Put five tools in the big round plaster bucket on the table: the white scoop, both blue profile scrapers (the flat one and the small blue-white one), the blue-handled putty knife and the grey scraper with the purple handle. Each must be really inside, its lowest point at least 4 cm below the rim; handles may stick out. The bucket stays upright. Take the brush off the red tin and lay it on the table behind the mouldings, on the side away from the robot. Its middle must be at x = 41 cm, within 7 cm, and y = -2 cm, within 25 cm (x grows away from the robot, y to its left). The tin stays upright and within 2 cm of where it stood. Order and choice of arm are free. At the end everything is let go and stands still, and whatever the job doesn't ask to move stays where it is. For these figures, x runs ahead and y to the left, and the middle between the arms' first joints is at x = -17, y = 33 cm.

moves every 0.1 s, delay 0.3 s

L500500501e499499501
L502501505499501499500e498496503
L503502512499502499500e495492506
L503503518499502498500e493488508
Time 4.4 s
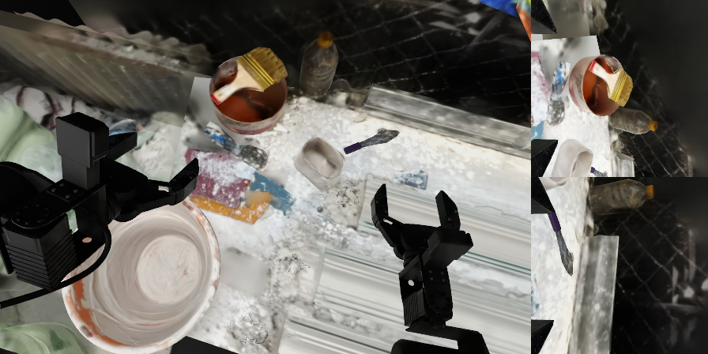C572 R573666302513530595599499486108e546654158 L460631307536559572591496458109e379634235

L503503522498503498500e491484509
L502503527498503498500e490481512
L500502532499503497500e489478512
L497501533499503497500e488476511
L493500535499503498500e488474511
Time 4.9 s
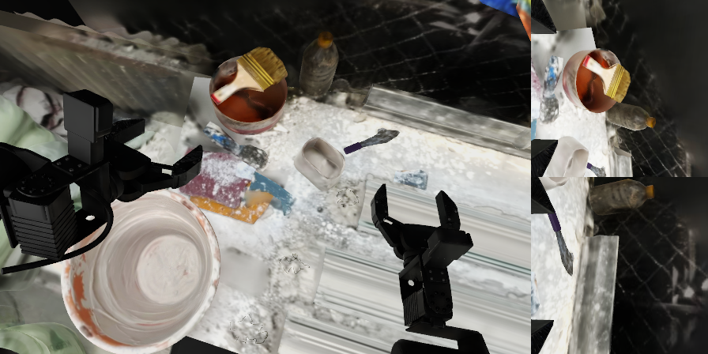C572 R573666302513530595599499486108e546654158 L462633315541560569588492454109e375628239

L490498537500503499500e489473511
L486497537501503499500e490472509
L483495535502503499500e490473506
L480494532502502500500e492474505
L480494529501502501500e493476505
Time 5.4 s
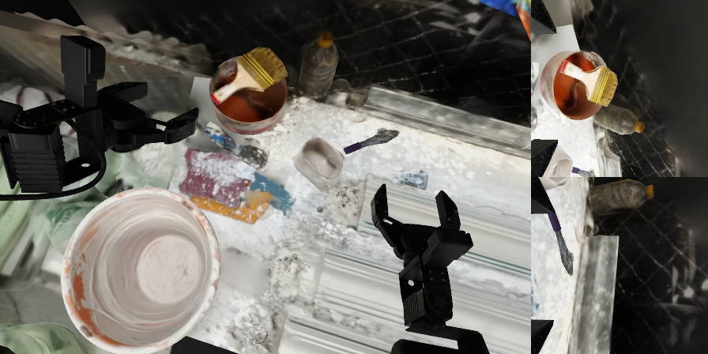C572 R573666302513530595599499486108e546654158 L461632332549558565584487447109e370616244

L480493525501502501500e495478504
L482493520e495482502
L486494514501501501500e497487500
L491497509e498493500
L496499504e499497499
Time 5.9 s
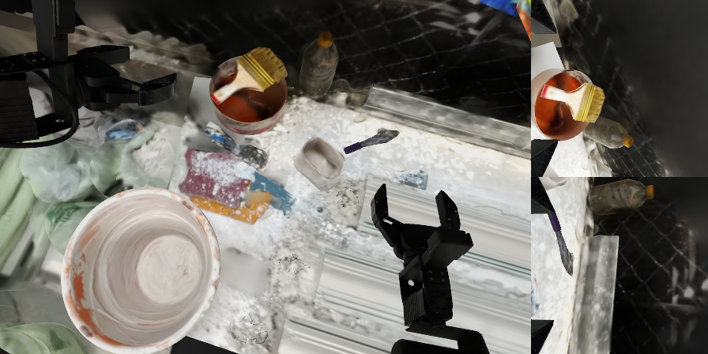C572 R573666302513530595599499486108e546654158 L453629345553557563581488443109e366605247

hold
hold
hold
hold
R504506503493502502478
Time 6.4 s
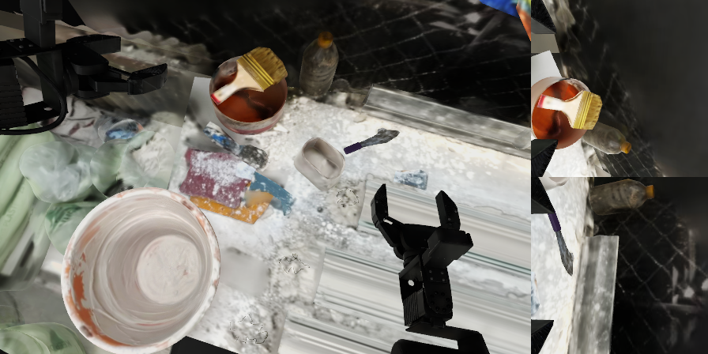C572 R573666302513530595599499486108e546655159 L449628349553557563581490442109e365601247

R507512505486503503478
R509505510486504503481e520509542
R510504511486504503491e521507548
R512505511485504503500
R512505511485504503500
R510505512486504504500e506498561
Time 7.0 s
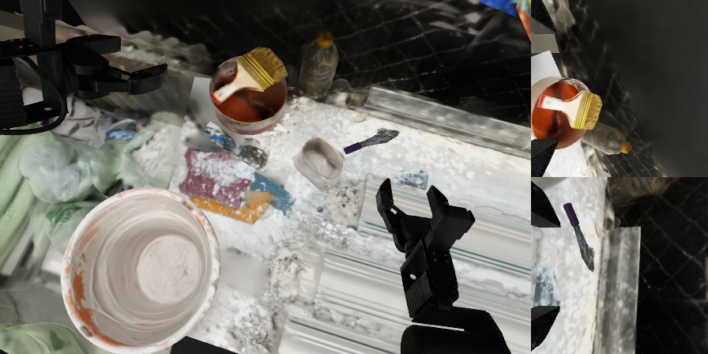C572 R575672303515549586598501482086e549657171 L449628349553557564581490442109e365601247

R510505512486504504500
R510505511486504503500
R516508506485505502500e549479535
R516507505486504503500e540479534
R514504504490503502500e530483523
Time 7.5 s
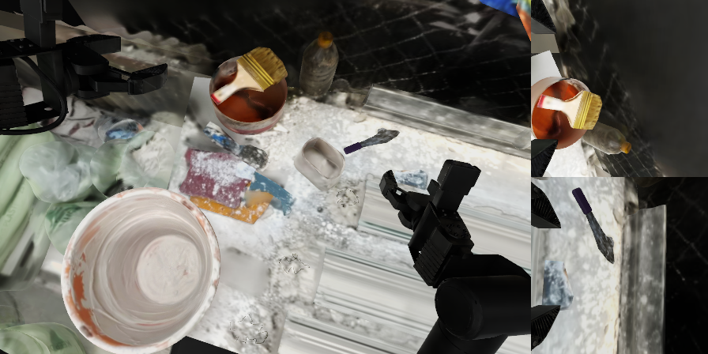C572 R577677307516569571597502476086e555657194 L449628349553557564581490442109e365601247

R512502504493503501500e517488519
R506505503493502501500
R504505504493502502500
R503504505493502503500e511488517
R503504504494501502500e516488512
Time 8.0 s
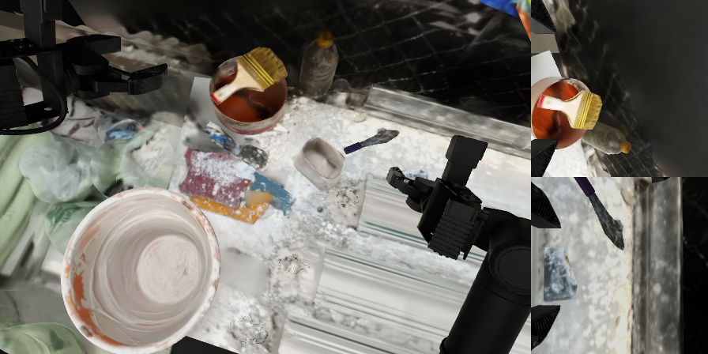C572 R582681308517581556596500471086e570650206 L449628349553557564581490442109e365601247

R504503502496500500500
R501501501
hold
hold
hold
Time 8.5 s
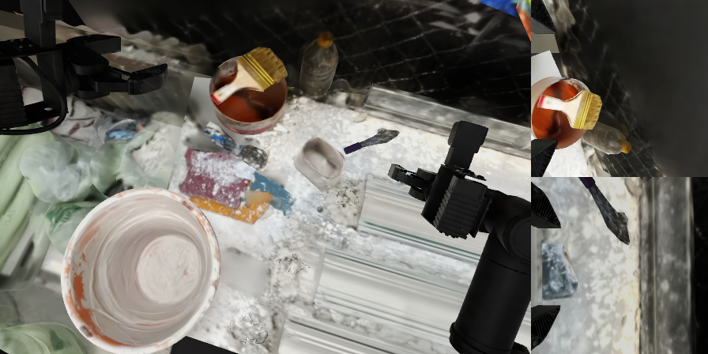C572 R584683310515587547595500469086e573646212 L449628349553557564581490442109e365601247

R502512503
R503524506
R502527503e517496486
R500525500e520495484
R502518496
R500510497
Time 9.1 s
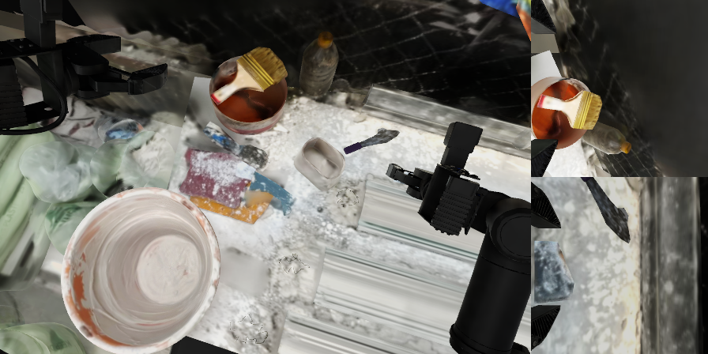C572 R584688312515586548595501469086e574646211 L449628349553557564581490442109e365601247

R500503499500499500460
R500501500500499500460e507497497
R501501500500500499460e506497497
R501501500500500499460
R500500499500500500460
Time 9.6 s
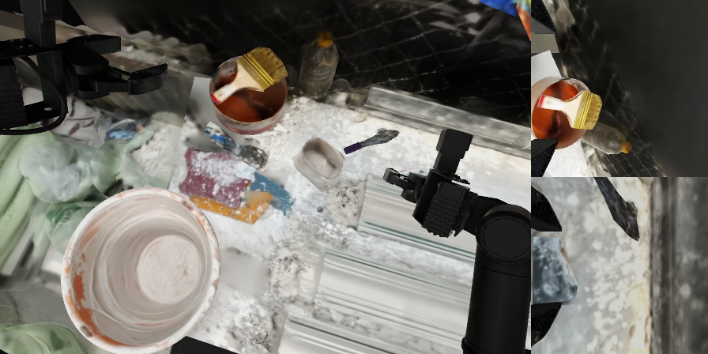C572 R584694311515587548595500470078e579644208 L449628349553557564581490442109e365601247

R500500499500500500460
R499482500
R498464500
R495449502
R492447501e517484509
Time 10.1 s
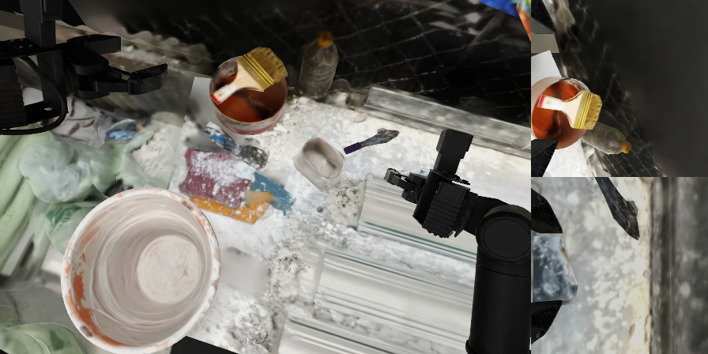C572 R585694311515587548595500470076e580644207 L449628349553557564581490442109e365601247

R480452497e525481501
R475458490
R463465486
R465467484e546447497
R479481489e527464500
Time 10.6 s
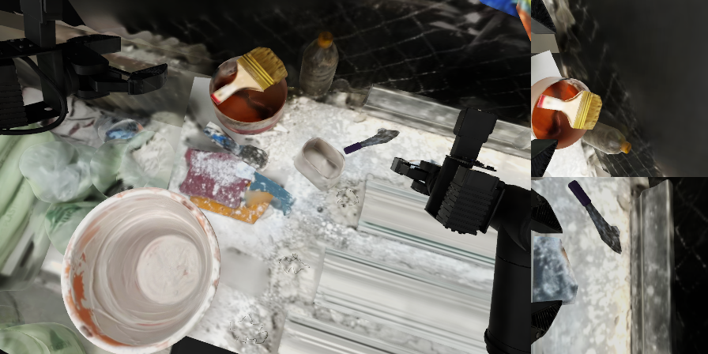C572 R578671309515587548595501469076e586637211 L449628349553557564581490442109e365601247

R496493496
hold
hold
hold
R499500501e501499500
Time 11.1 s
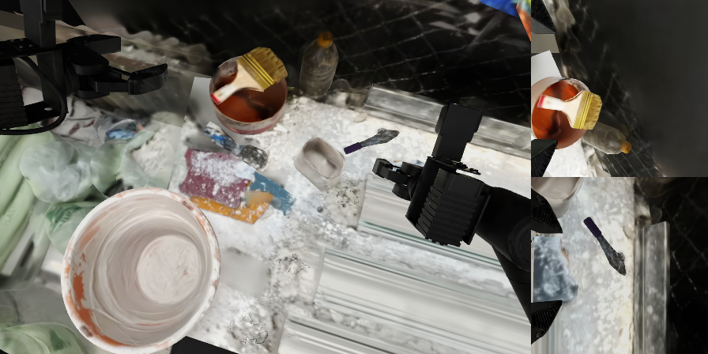C572 R567660305515586548595500470076e599623210 L449628349553557564581490442109e365601247

R495498504502499501490e500499501
R489496509504497502490e499500503
R482493513505495502490e497500506
R475491518507493502490e496500509
R468487521509491503490e496499510
R463484523510489503490e495499512
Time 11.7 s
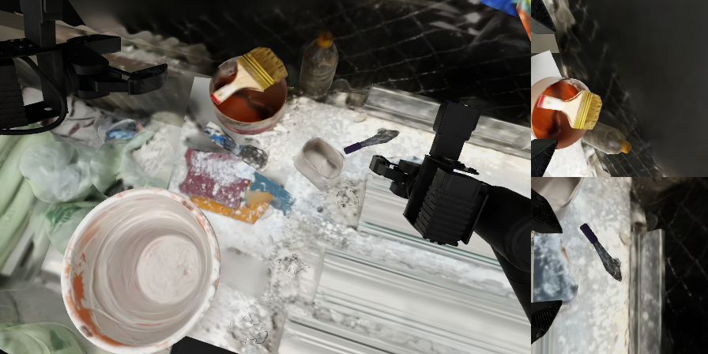C572 R565660306513585550596502471076e599623210 L449628349553557564581490442109e365601247

R458481524511487504490e494498514
R452478524512485504490e493497515
R447475523513484503490e493496516
R441471520514482503490e492496518
R436469516514480503490e491495519
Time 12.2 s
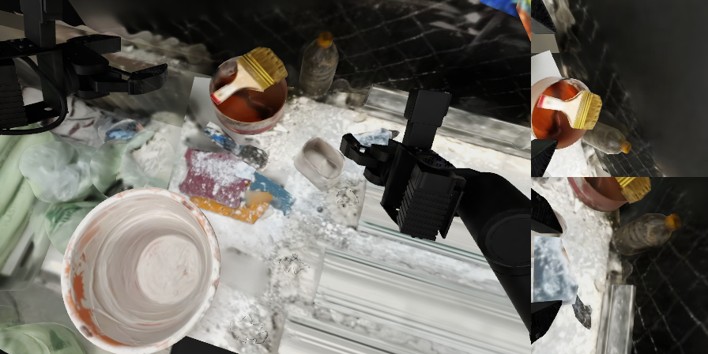C572 R546652319497575566599511492076e597622216 L449628349553557564581490442109e365601247

R433467511514479502490e490494520
R430466505514477502490e490492521
R427466498514475501490e489491520
R428468491514474499490e488490521
R427470483514473498490e488489521
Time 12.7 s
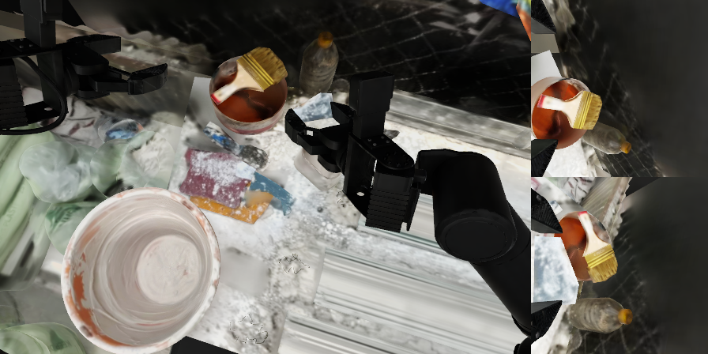C572 R515637328468556577595514529076e593620225 L449628349553557564581490442109e365601247

R429473476513473497490e487487521
R431477469512472495490e486486521
R435481463512471494490e486485521
R441487458511471492490e486485519
R448494454511472491490e486484519
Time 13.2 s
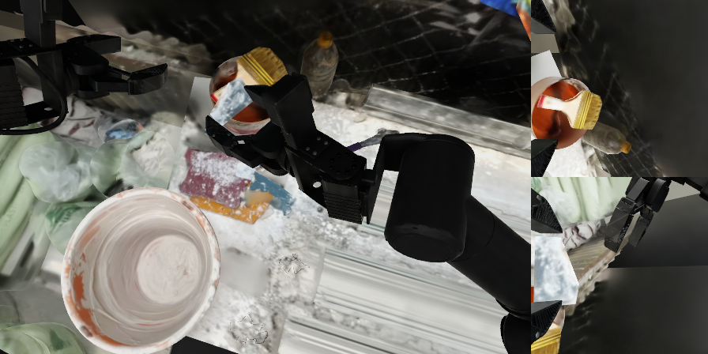C572 R479622321434540564570500572076e587614235 L449628349553557564581490442109e365601247

R455499452510473489490e486483517
R462505451509473488490e485483517
R469508452509474487490e485482516
R478514453508476485490e486482514
R485517455508477484490e486482513
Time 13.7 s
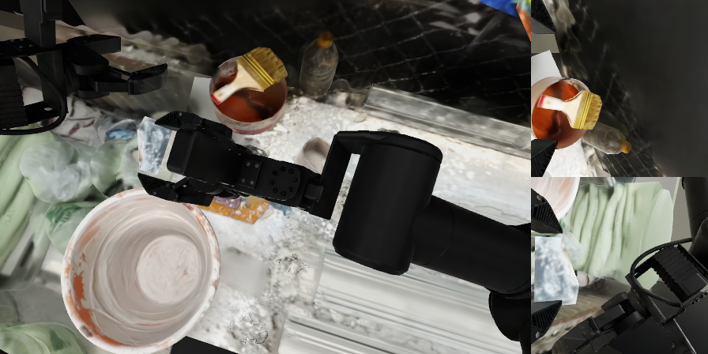C572 R454618301416542536529479593076e581608244 L449628349553557564581490442109e365601247

R491518460507479484490e486483512
R497520464507481484490e487483510
R502520468507482485490e488484509
R506520472506484485490e489485508
R509518477505486485490e488485507
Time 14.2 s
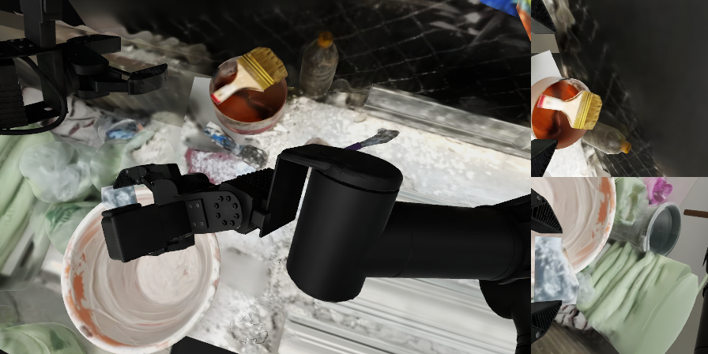C572 R444626277423563505476464590076e573599251 L449628349553557564581490442109e365601247

R510516480505488486490e489486507
R511514485504490487490e490488505
R511512487504491488490e491490504
R510510491503493491490e493491503
R508508492502495493490e495493502
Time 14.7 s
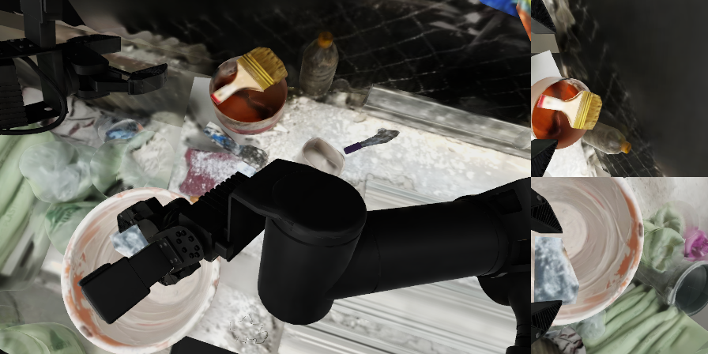C572 R447635265440580494448466578076e568592254 L449628349553557564581490442109e365601247

R507506495502496494490e496495502
R504503497502498496490e497497501
Re499498501
hold
hold
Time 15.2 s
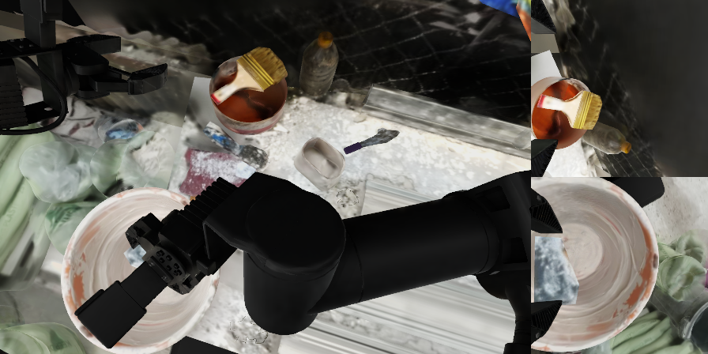C572 R452640261455589493434472570076e565588256 L449628349553557564581490442109e365601247

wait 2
R495514498
R491529498
R490537497
R490537497
R490537496
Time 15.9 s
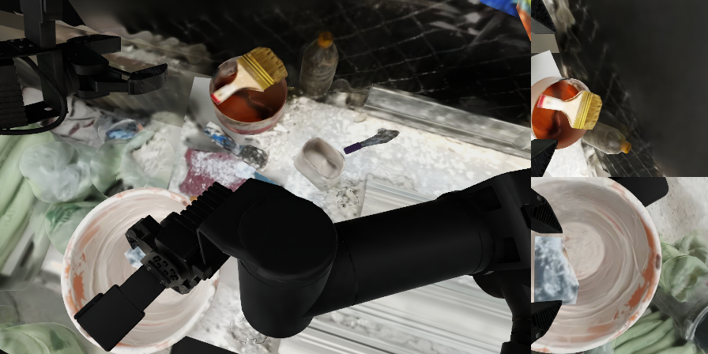C572 R451643261455589494434472569076e564589256 L449628349553557564581490442109e365601247

R490537496
R490537496
R490537497
R490537497
R491537497
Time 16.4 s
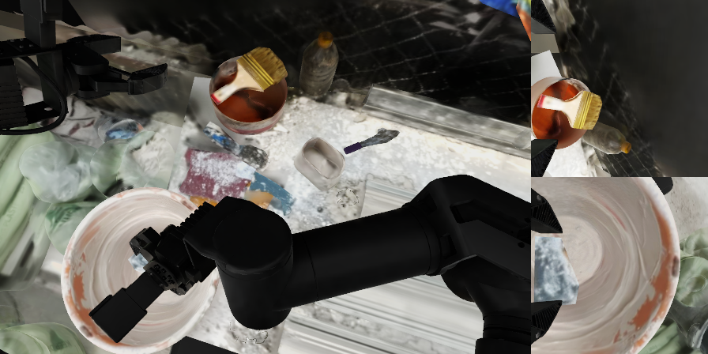C572 R446661260455589494434472569076e559598257 L449628349553557564581490442109e365601247

R490537496
R490537496
R492529496e492523494
R495522497e495521493
R497512497498500501514
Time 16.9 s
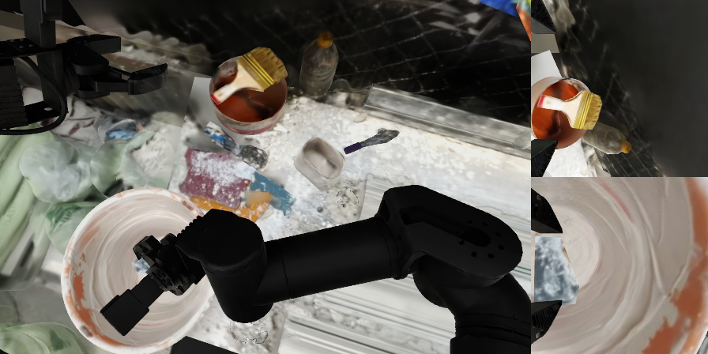C572 R440679259455589494434472569076e553606256 L449628349553557564581490442109e365601247

R499504498499500500510
R500501501500500500509
hold
hold
hold
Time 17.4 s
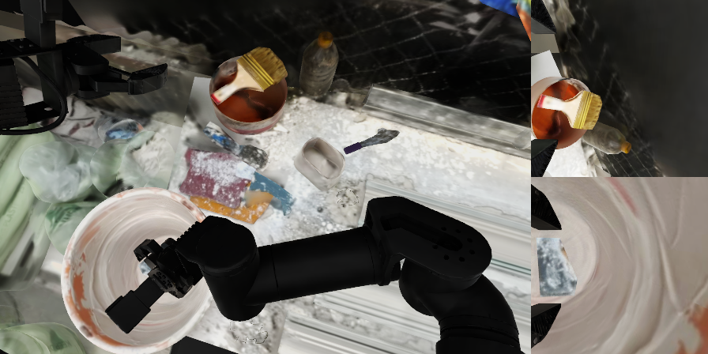C572 R439686258455589493434472569082e551612254 L449628349553557564581490442109e365601247

hold
R507479501
R513458502
R514445506
R515445506
R515445506
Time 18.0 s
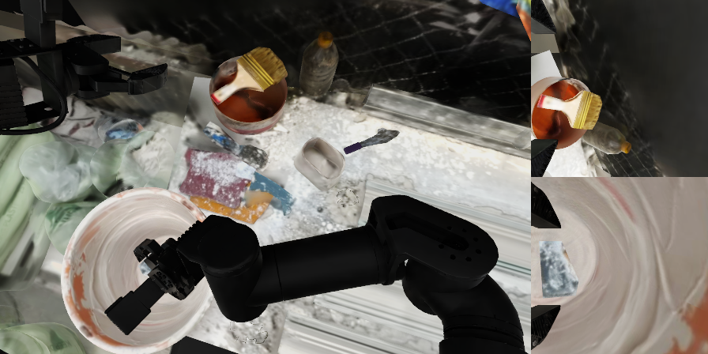C572 R440681258456589492433473569085e553610254 L449628349553557564581490442109e365601247

R515445506
R515445506
R515445505
R512444505501500501514
R509444505501500501514
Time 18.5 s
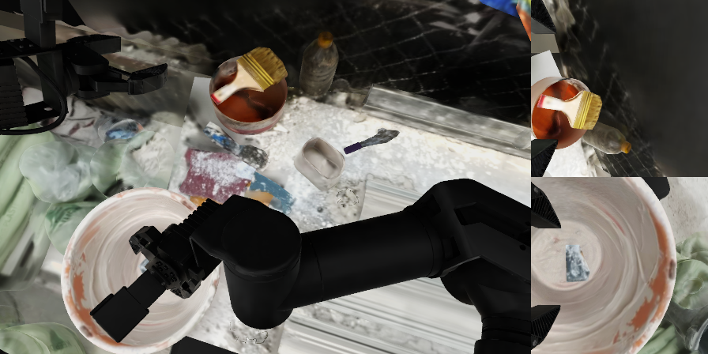C572 R448655259456589492433473569085e561598256 L449628349553557564581490442109e365601247

R504465504501501501511
R500487503501501500505
hold
hold
hold
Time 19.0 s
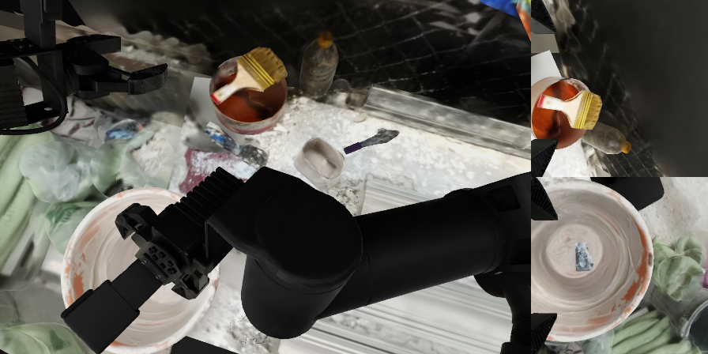C572 R453633261455589492434472570099e564588256 L449628349553557564581490442109e365601247

hold
R501501503500501501500e503501499
R503502512498505503500e508504497
R506505525495512506500e516508494
R511509539492519508500e522512490
R520514550490525510500e528515486
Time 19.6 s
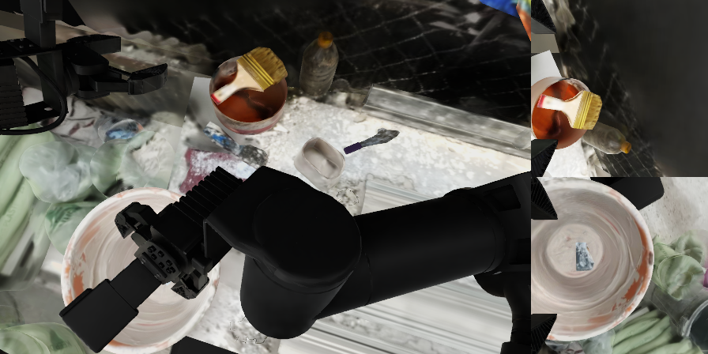C572 R453633262454589493435472571100e565588256 L449628349553557564581490442109e365601247

R530519559489529510500e532517482
R542525565489533510500e534518478
R554530568490536509500e535518475
R568537566490538508500e534517472
R579542560490539506500e533515470
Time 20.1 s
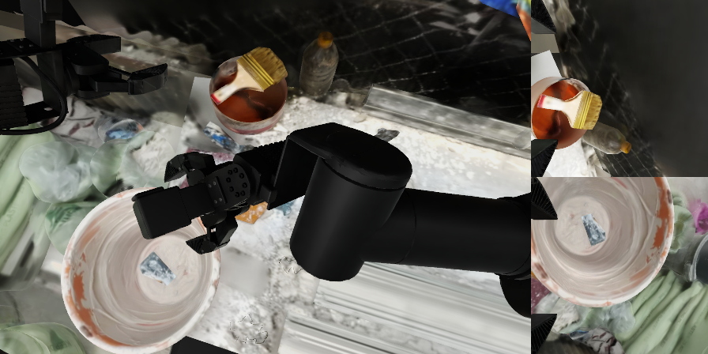C572 R462640285439579502472477593100e577594249 L449628349553557564581490442109e365601247

R587545550490538504500e530513469
R588545538491535501500e525511471
R585543527492531500500e521509473
R575536517493526499500e517506477
R559528509495520499500e513504482
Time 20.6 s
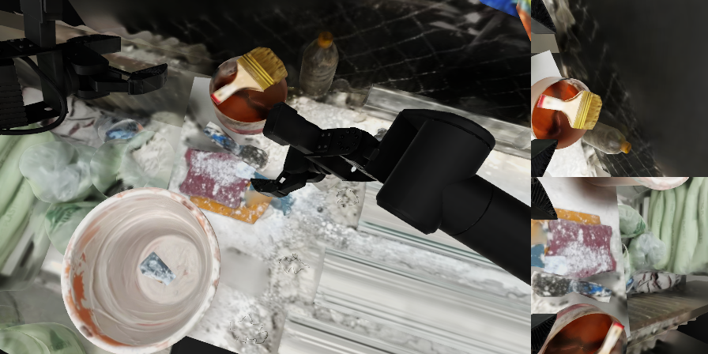C572 R494656312439574528533492594100e592601237 L449628349553557564581490442109e365601247

R536517503497512499500e507502489
R515507501499505500500e503501495
R503501500
hold
hold
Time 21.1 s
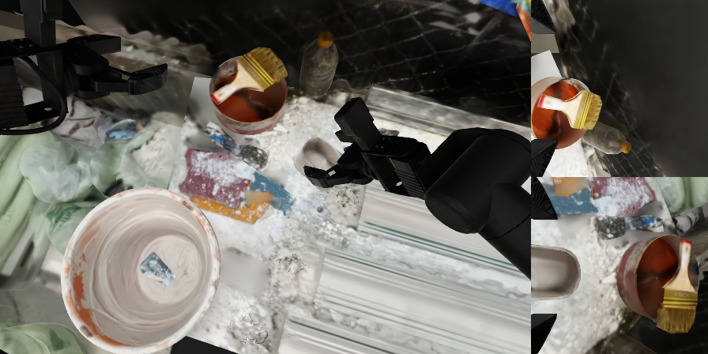C572 R527672321455579542568500573100e600604227 L449628349553557564581490442109e365601247

hold
R500507500
R499513499500502500500
R499519498
R498520498
R499521500
R499522499
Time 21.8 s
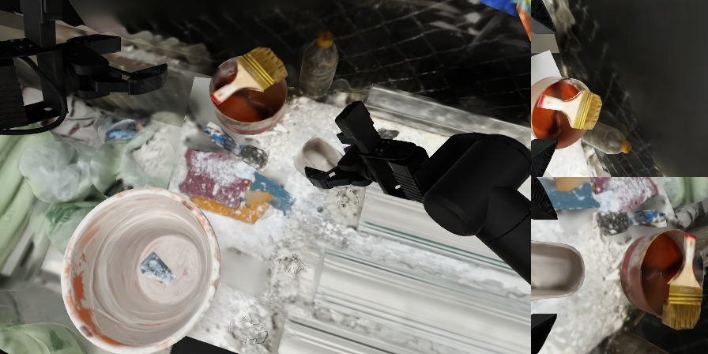C572 R528674321456579544570499572100e600605226 L449628349553557564581490442109e365601247

R499515499
R499508499
R499502500500500500460
R499501500500500500460
R500501500500500500460
